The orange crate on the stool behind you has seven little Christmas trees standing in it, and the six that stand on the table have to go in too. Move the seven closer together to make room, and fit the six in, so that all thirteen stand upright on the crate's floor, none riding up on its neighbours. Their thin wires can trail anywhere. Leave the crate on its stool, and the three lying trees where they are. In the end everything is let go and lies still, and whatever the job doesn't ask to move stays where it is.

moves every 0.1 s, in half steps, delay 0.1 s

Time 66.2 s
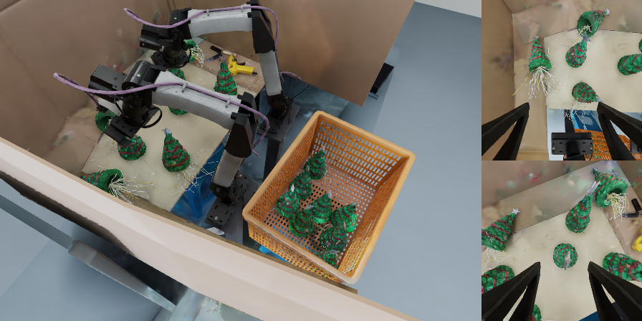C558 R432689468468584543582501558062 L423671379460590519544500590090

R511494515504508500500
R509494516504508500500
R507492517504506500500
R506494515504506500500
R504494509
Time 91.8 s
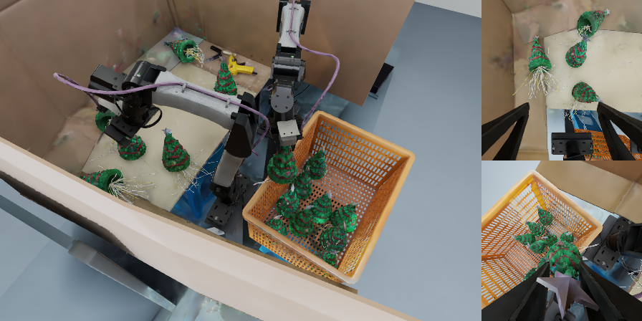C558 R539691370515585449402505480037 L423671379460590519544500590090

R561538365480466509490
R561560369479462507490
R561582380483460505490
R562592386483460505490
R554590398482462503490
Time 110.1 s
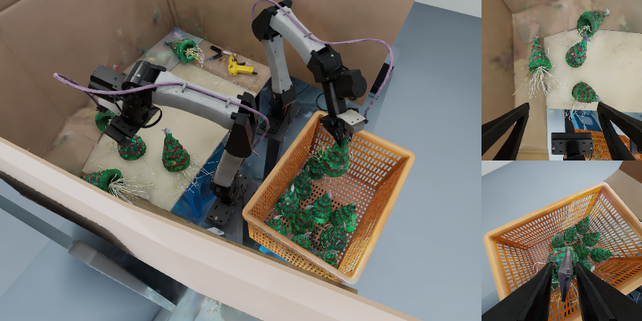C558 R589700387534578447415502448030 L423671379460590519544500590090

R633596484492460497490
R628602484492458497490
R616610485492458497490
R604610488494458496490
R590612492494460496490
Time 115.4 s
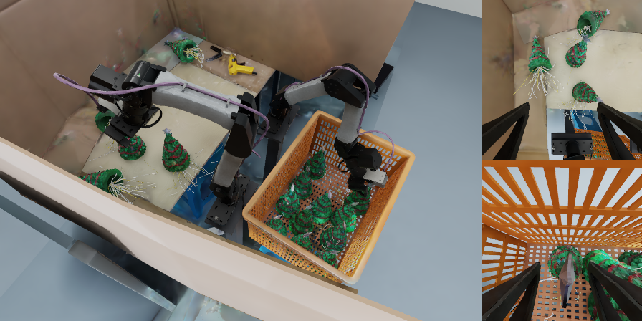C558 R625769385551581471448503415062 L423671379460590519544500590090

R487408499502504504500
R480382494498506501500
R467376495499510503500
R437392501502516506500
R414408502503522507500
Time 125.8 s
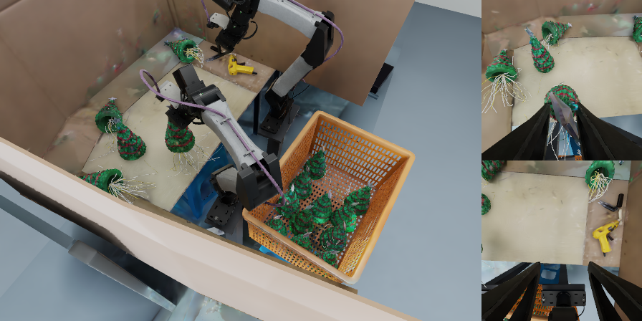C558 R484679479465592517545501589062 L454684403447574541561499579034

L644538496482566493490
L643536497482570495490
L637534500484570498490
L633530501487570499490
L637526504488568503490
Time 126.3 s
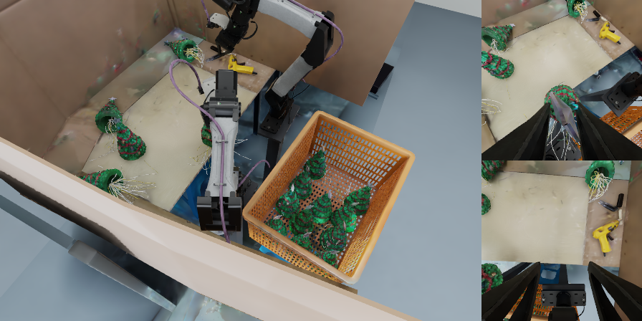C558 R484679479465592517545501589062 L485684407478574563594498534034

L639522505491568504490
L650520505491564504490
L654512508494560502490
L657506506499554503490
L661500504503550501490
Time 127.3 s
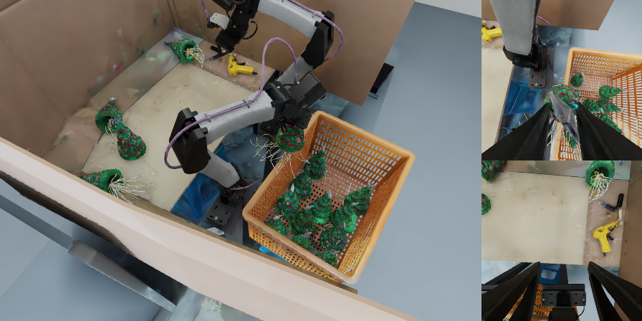C558 R484679479465592517545501589062 L547686405527578557590501456034

L663530495503526497490
L656560498504524498490
L648580499504522498490
L640600501504522498490
L634608503502522499490
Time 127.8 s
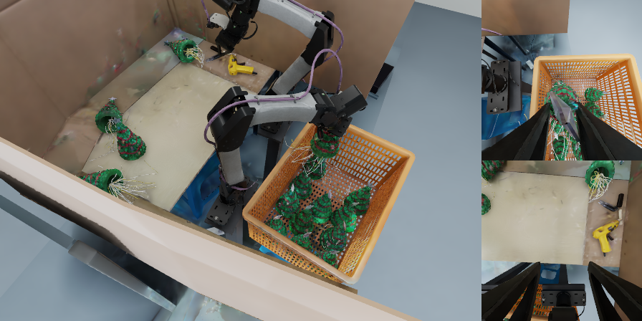C558 R484679479465592517545501589062 L580699405536577552581501442034

L632610504501522497490
L632612502501522497490
L626616498502522495490
L618624497501522497490
L598626495501520497490
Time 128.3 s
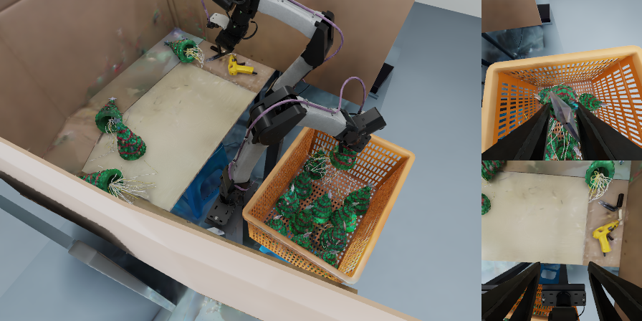C558 R484679479465592517545501589062 L602721407540578549576502435034

L580626494500516500490
L551614493500514500490
L535604491498512501490
L518588490498510501490
L511578491499508503490
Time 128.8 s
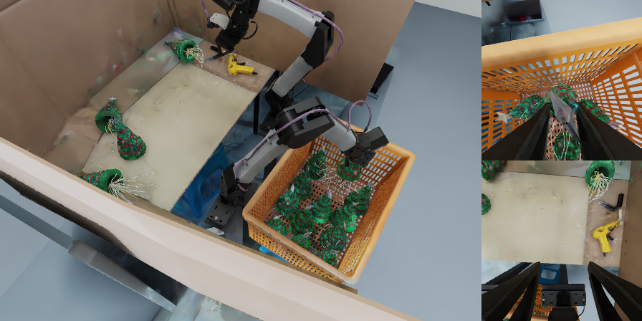C558 R484679479465592517545501589062 L613745407542578547573502431034

L504568489499508503490
L500564489498506505490
L502554488498508505490
L502546488497508503490
L501536487497508503490
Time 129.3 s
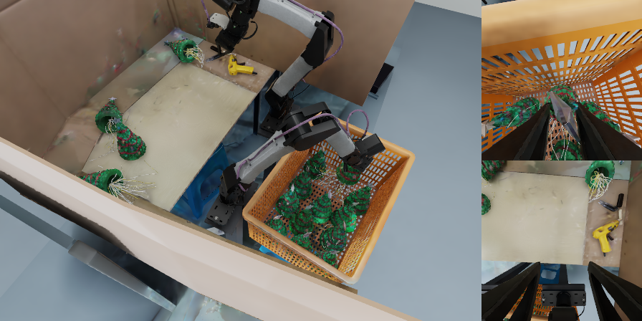C558 R484679479465592517545501589062 L615752408543577547572502431034

L501528487497506503490
L497528488498506505490
L494528487499506507490
L492530486497506508490
L492532486497506508490
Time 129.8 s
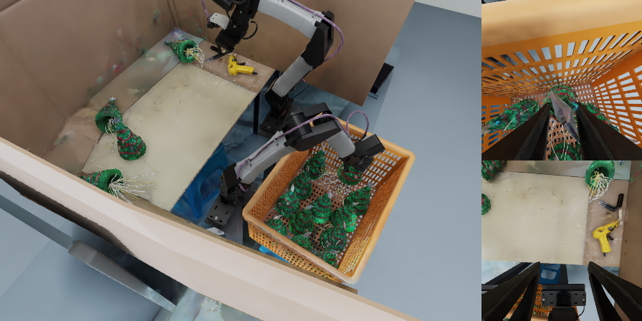C558 R484679479465592517545501589062 L616752408545576547572500431034

L493528488497506508490
L492520492498504505490
L496510495
L497502497
L497502497
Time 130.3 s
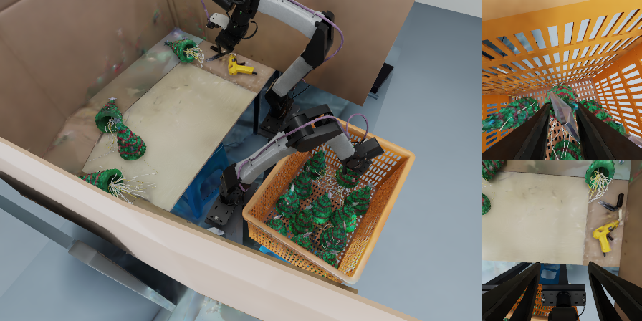C558 R484679479465592517545501589062 L615756406543578545571502429034

L497502497
L496502500
L496502500
L496502500
L496502500
L496502500
L496502500
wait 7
L512514502
L523530503501500497490
L528546503
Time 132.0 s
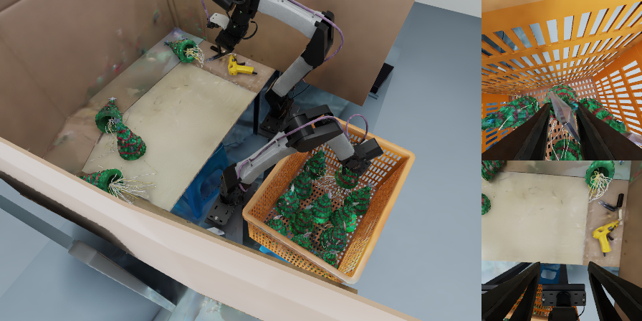C558 R484679479465592517545501589062 L615757406543578545570502429034

L527558501
L520550500
L518540501
L517524504
L518514505502500495490
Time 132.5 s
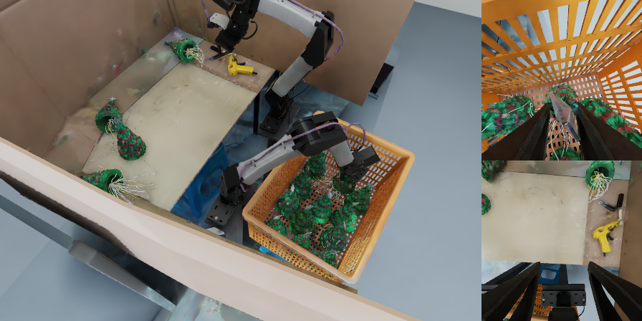C558 R484679479465592517545501589062 L616769406542579544570503429034

L517506504
L517500504
L515500504
L514500503
L512502503
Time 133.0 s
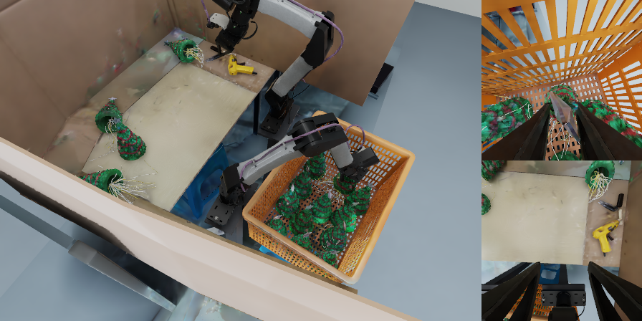C558 R484679479465592517545501589062 L616769406543579545570502429034

L512502502
L510502502
L504502500
hold
hold
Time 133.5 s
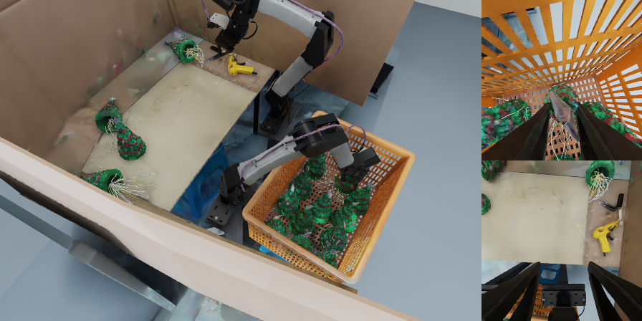C558 R484679479465592517545501589062 L618769406544578545570502429034

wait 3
L499498503500498500530
L499498503500500500530
L499500503500500500526
L490506498
L486512497497500508500
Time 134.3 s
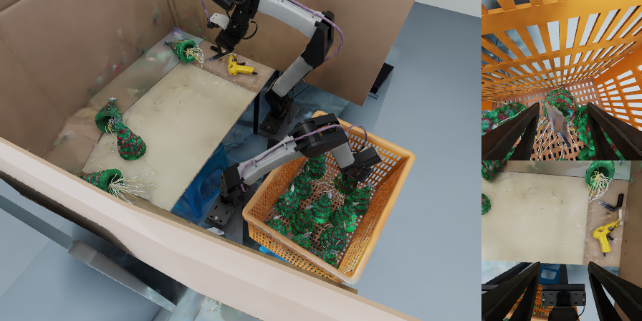C558 R484679479465592517545501589062 L620768407546576546570501429062

L486512497497500508500
L481494495498500510500
L479474496496500511500
L479444496498498510500
L481412497498498505500
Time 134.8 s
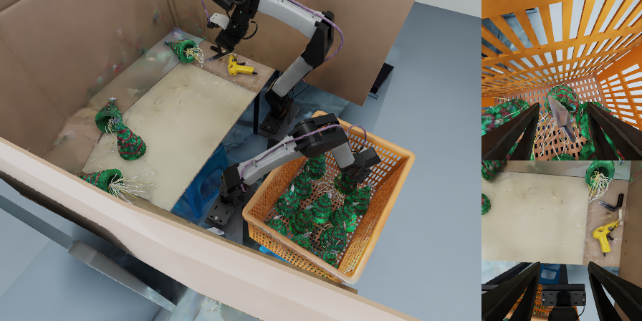C558 R484679479465592517545501589062 L617768406541580544570504429062

L478382499498496501500
L468372501496494502500
L442386501495490504500
L422406501494486507500
L383424502491480510500
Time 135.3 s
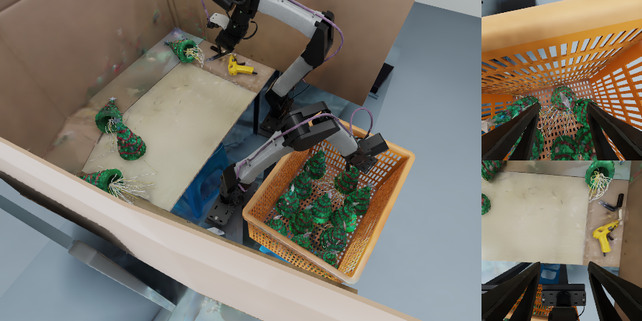C558 R484679479465592517545501589062 L613745405542579545571502430062

L359428507490476513500
L340428508488472512500
L336426508489472509500
L330434504489470509500
L324448500488472512500
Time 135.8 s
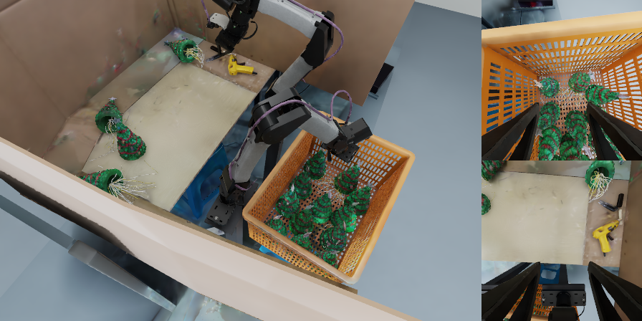C558 R484679479465592517545501589062 L585730406531583546581502441062

L320460497486470513500
L319466495484470513500
L318472492484470513500
L319476489481470512500
L319480485480470513500
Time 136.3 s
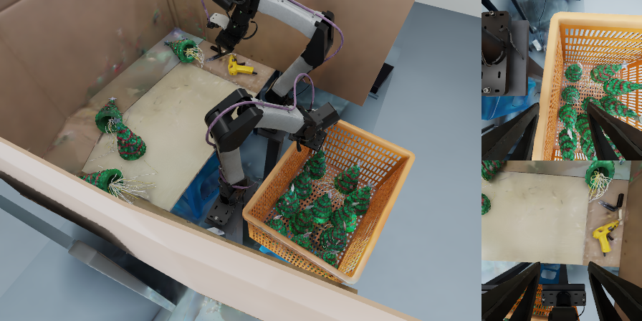C558 R484679479465592517545501589062 L553719408519586548591503458062

L323484483479468511500
L326488480478468510500
L327490479476468510500
L332490479475464508500
L338490478476462506500
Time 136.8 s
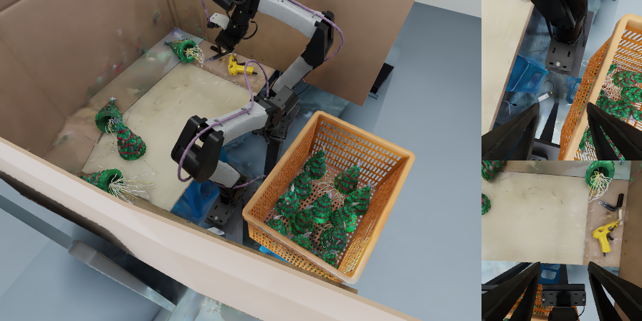C558 R484679479465592517545501589062 L519711412504589546599502487062

L344486478477460503500
L352478481480458500500
L359468487485456496500
L362462492489456494500
L362462494491458493500
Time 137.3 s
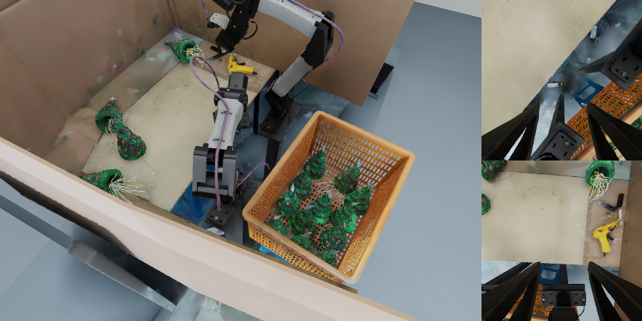C558 R484679479465592517545501589062 L484705412486592536596503529062

L363466496490460491500
L365466495492464491500
L365466495492466491500
L367464494493470488500
L366466493493474488500
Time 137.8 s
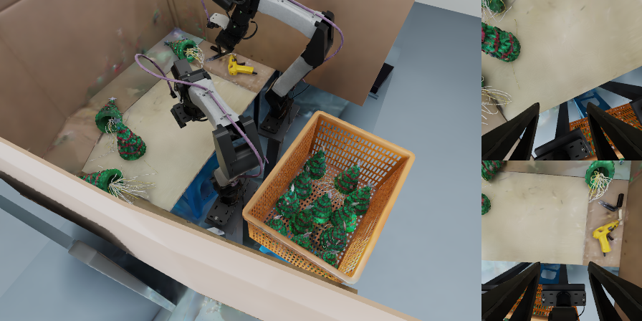C558 R484679479465592517545501589062 L455699412477594525580504559062

L367466490494476487500
L370468487494480485500
L373470488494482485500
L374472487495484483500
L387480490495486485500
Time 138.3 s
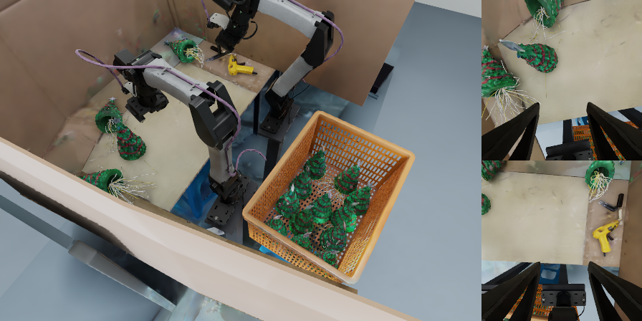C558 R484679479465592517545501589062 L418691411475596515564505577062

L399486494497490484500
L428494499498494486500
L444498502498496486500
L467500504499498487500
L476500504502500490500
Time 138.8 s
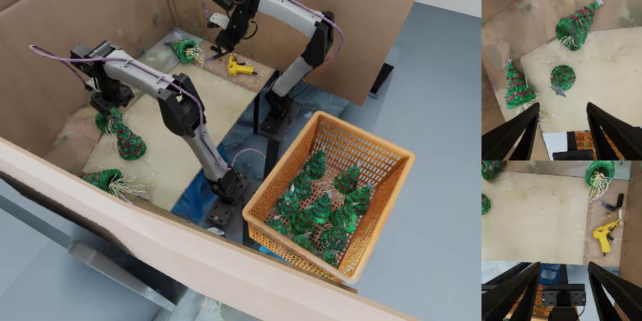C558 R484679479465592517545501589062 L397688412476596512558505581062

L496504500502500490500
L507506497502502490500
L512506497502502490500
L511506500502502490500
L511506500502502490500
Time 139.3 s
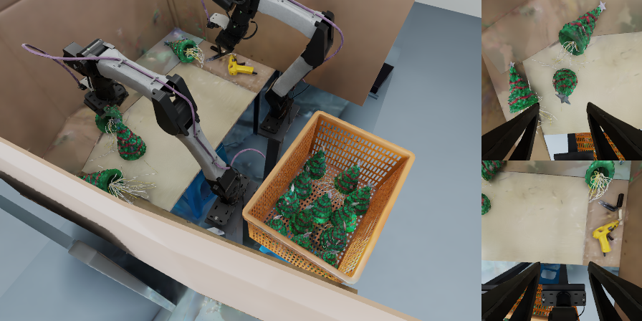C558 R484679479465592517545501589062 L395687412476597511558505581062

L511506500503502492500
L508506499501502493500
L506504499
L504504500
hold
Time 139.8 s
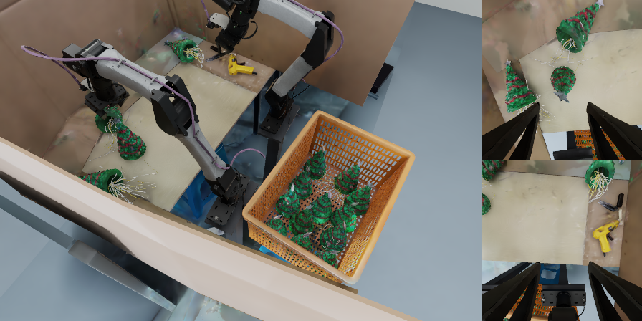C558 R484679479465592517545501589062 L396688412480597512559502581062

hold
hold
hold
hold
hold
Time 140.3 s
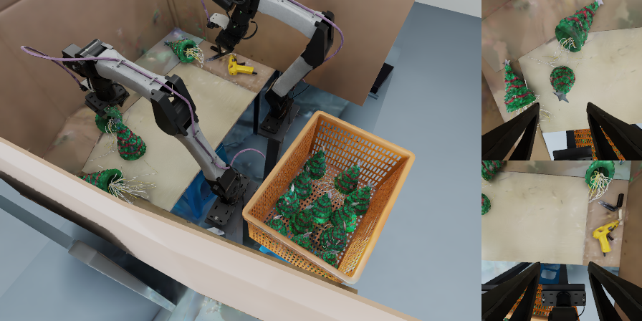C558 R484679479465592517545501589062 L396688412480597512559502581062

hold
L488520507502498506500
L477540517507498512500
L480572515507498510500
L484576513507498512500
L489554509508498514500
L491536508508498514500
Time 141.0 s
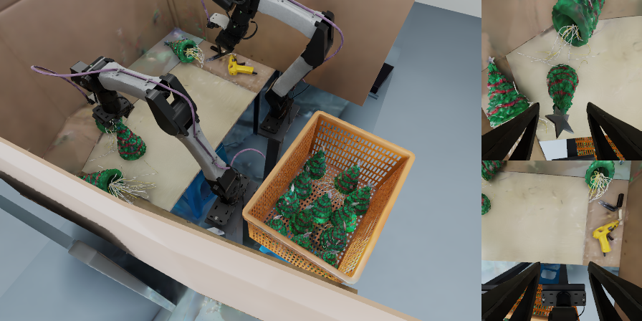C558 R484679479465592517545501589062 L396707412484598510559501581062

L496514506507500512500
L502504504504500509500
L502490504504498509490
L502482504504498509490
L501476502504498509494
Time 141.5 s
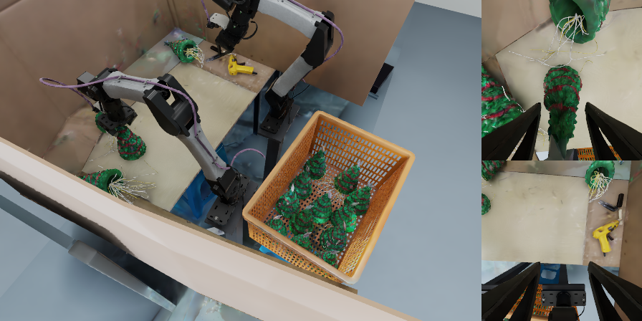C558 R484679479465592517545501589062 L396712412483598511559501581053

L502476499504498509500
L504478498503498507500
L506480499503498507500
L503482501502498506460
L500488500502498504460
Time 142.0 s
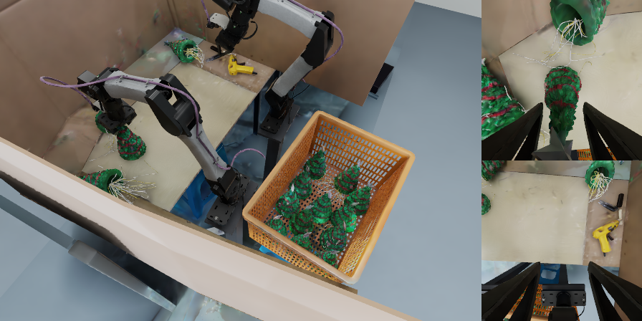C558 R484679479465592517545501589062 L396710412481597512559502581043

L498498501501498502467
L500500500500500500467
L498498501501500502467
L506486498499500498490
L515472494497500493490
L518440492496500491490
